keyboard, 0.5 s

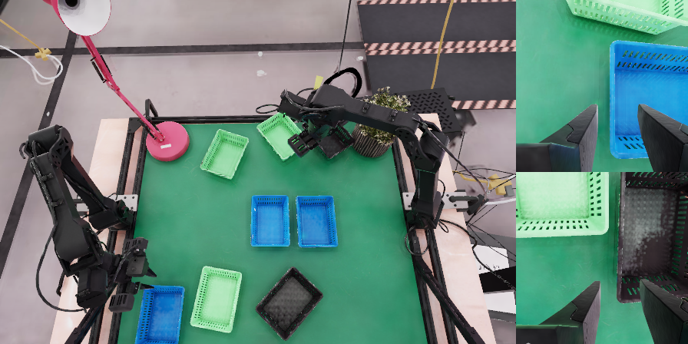R 152 871 482, 11 97 21, 80 -21 56, 26. L -313 901 77, 52 84 -19, -2 -21 -98, 26. Camera 1005, -3 92 40, 100 3 0

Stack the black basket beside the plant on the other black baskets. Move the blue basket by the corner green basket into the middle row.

R> d9 f28 w8 e1 l1 L> d7 f18 s3
